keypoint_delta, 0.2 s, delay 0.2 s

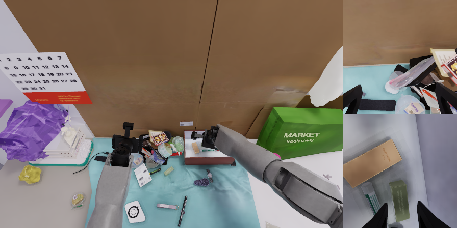R 200 912 519, -11 95 30, 20 -27 94, 35. L -209 722 437, -7 61 79, 99 15 -3, 89. Base. Camera 968, 0 77 63, 100 1 0

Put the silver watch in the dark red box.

R493423488501500506503498505 L500500500505500500496499500 B500500500
